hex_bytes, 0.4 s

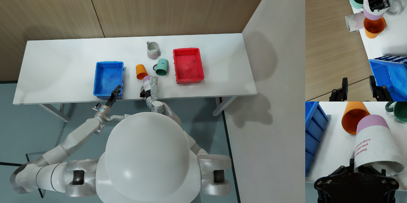R -52 1130 508, -27 64 72, 96 26 14, 6. L -197 1012 462, 37 25 90, -23 96 -17, 39. Camera 1184, 0 93 36, 100 0 0

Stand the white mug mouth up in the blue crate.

7F37FC7F18028018028CB800800800800800800790
